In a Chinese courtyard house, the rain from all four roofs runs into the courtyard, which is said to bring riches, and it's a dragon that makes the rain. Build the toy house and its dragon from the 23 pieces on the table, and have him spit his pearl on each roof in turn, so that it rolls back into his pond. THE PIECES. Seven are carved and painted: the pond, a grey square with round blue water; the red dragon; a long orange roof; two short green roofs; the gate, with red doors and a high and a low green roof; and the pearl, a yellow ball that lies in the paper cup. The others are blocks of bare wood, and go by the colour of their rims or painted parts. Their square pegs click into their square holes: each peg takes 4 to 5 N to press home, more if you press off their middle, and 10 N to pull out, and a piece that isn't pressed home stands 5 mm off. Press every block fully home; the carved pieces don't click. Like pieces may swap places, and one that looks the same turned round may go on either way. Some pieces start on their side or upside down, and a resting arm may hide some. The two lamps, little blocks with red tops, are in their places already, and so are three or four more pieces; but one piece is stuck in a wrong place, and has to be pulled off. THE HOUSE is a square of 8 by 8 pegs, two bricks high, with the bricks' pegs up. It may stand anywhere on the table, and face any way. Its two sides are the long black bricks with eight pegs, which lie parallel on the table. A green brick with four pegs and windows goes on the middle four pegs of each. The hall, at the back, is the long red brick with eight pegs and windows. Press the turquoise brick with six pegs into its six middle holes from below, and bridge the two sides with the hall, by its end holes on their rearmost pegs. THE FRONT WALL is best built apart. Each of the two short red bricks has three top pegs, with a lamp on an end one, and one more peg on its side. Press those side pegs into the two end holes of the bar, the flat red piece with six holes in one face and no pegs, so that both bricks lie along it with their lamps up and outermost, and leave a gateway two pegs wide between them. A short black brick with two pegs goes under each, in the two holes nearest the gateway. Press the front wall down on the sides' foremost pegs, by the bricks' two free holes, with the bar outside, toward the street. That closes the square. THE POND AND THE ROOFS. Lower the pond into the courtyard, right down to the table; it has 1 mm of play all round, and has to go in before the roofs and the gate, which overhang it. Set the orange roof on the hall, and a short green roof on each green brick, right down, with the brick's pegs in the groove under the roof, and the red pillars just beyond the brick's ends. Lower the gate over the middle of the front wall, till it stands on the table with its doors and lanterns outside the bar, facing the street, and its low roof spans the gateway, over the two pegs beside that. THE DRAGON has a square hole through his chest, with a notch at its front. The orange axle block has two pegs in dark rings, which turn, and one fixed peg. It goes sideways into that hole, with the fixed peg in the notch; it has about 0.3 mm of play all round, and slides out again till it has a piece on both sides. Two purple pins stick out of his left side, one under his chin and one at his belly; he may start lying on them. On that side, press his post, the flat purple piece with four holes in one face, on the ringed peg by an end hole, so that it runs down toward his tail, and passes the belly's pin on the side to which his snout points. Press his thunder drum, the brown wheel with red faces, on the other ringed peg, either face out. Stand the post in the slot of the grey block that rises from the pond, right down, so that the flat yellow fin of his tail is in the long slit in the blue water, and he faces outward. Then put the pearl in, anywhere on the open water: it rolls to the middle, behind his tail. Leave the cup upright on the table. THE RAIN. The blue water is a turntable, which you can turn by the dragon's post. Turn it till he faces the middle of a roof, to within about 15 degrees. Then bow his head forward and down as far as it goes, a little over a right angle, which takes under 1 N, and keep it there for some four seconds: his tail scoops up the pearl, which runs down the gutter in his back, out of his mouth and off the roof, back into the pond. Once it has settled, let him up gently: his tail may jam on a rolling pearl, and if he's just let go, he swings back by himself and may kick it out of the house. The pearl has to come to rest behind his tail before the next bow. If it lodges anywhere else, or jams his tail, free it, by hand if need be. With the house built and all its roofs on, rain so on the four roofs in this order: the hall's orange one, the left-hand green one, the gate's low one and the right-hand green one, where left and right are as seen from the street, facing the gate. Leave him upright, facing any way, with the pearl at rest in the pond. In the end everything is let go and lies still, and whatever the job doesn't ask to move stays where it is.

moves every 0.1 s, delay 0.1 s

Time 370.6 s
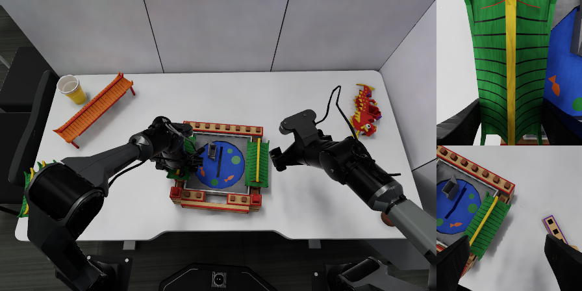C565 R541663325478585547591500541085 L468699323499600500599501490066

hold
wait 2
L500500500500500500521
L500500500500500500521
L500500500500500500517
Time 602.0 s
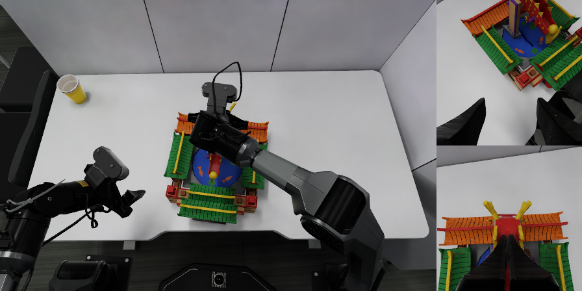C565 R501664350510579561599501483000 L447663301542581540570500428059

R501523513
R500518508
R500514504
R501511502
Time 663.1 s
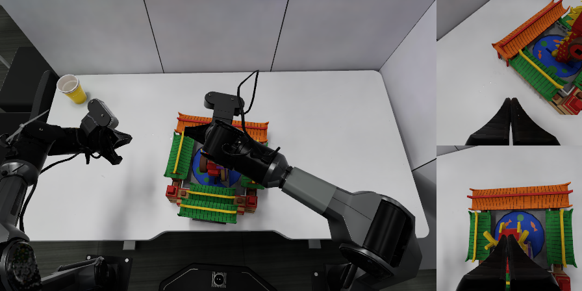C565 R497651330492585553598517488000 L439665333550576541563500422000

R499497500
R499497500
R499497500
R500497500
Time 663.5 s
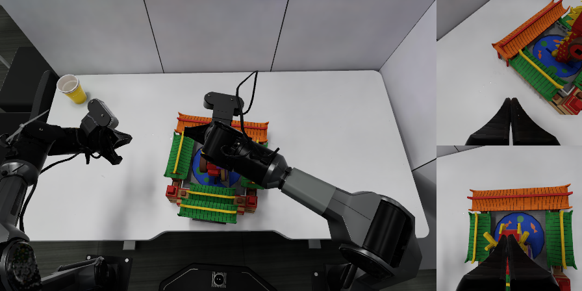C565 R497651330492584554598517489000 L439665333550576541563500422000

R500497500
R500502504499500500500
R500506509499500499500
R500511514498500498500
R499516517497499498500
R499518518497499498500
R499518517497499498500
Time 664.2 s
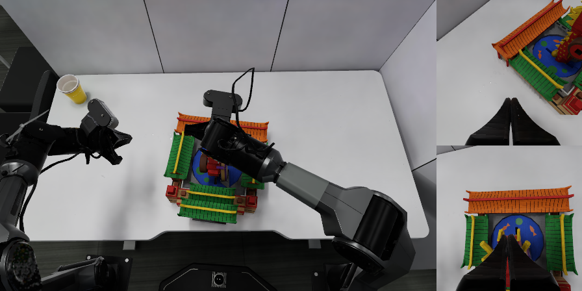C565 R497656334494585552598514489000 L439665333550576541563500422000

R498517514497499498500
R498517511497499498500
R498517509497499499500
R499517509
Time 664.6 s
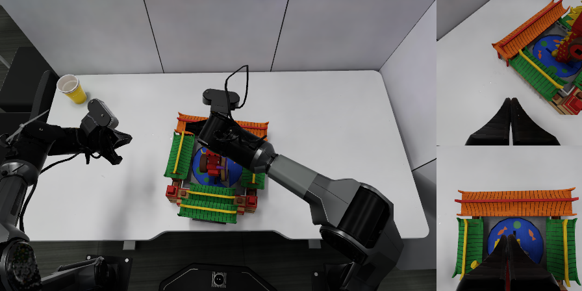C565 R497661338496587549599511489000 L439665333550576541563500422000

R499515505498500499500
R499516500497500498500
R499515493497500498500
R500515488497500498500
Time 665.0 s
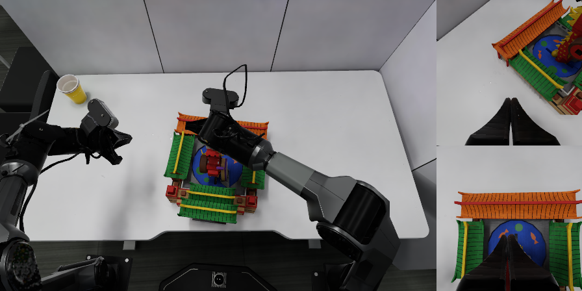C565 R497662339495587550599512490000 L439665333550576541563500422000

R500513483497500498500
R501511478497501497500
R500510476496501497500
R501508476496501497500
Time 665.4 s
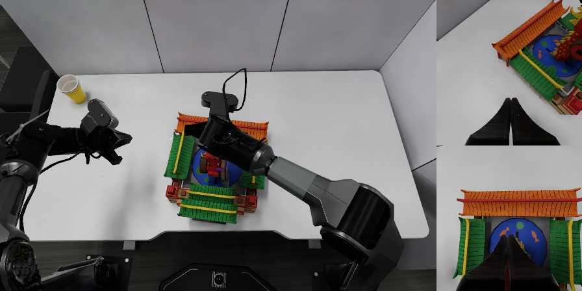C565 R495662335494586551599512491000 L439665333550576541563500422000

R503505477496501497500
R503499478497502498500
R503499477498502498500
R503500477498501498500
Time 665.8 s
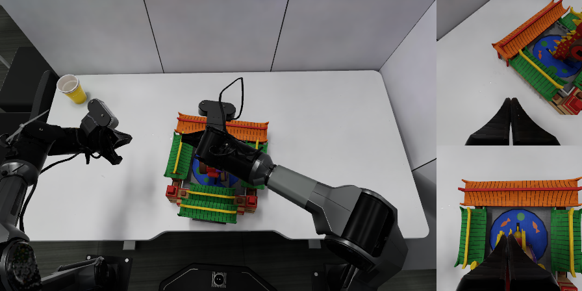C565 R494661330494586550599512491000 L439665333550576541563500422000

R503501477498501497500
R504502476497501497500
R507503478498496497500
R511505480498491497500
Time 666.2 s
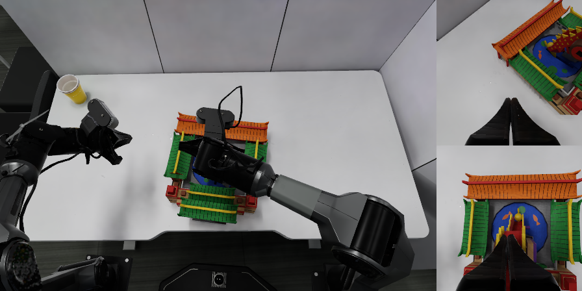C565 R495659323493586551599512493000 L439665333550576541563500422000

R514506484498482496500
R514507487499475496500
R514507491499469497500
R515506496499467498500
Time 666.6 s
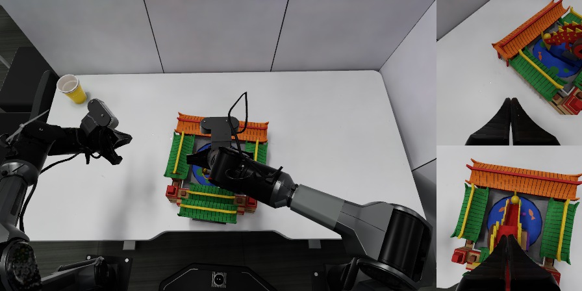C565 R498660320483586548598510516000 L439665333550576541563500422000

R514505499499468498500
R513505501499469498500
R512505502499471498500
R512505502499473498500
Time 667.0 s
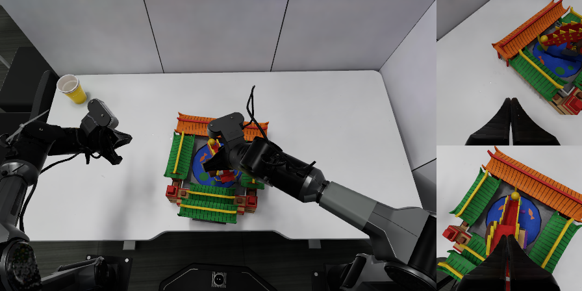C565 R501660321468586540586510549000 L439665333550576541563500422000

R511505503499473498500
R511505503499473498500
R511505504499472498500
R510505505498471498500
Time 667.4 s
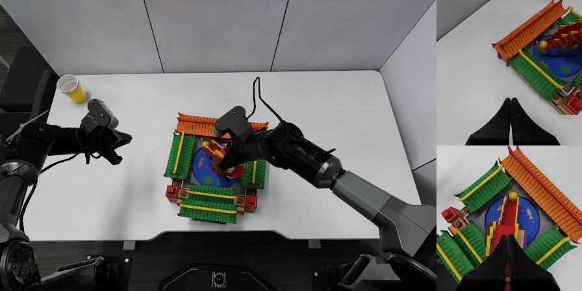C565 R504660323458586530568508573000 L439665333550576541563500422000

R509505506498469497500
R507505507498466497500
R506505508498466498500
R505505508498466498500
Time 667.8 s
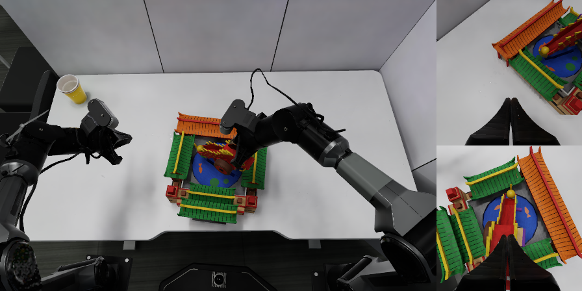C565 R507660327452587512535507593000 L439665333550576541563500422000

R504505505497473499500
R503505503497480499500
R503505500497488499500
R502505499497494499500
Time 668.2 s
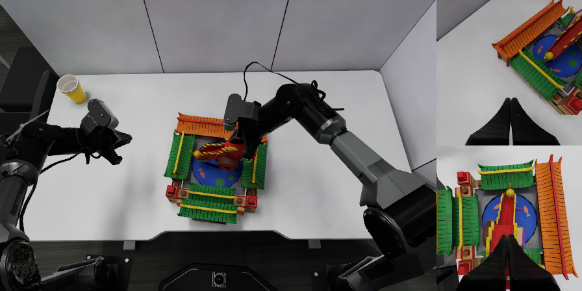C565 R507660329451587502516507599000 L439665333550576541563500422000

R502504498497497500500
R502504498497499500500
R502504499497499500500
R502504498497499500500
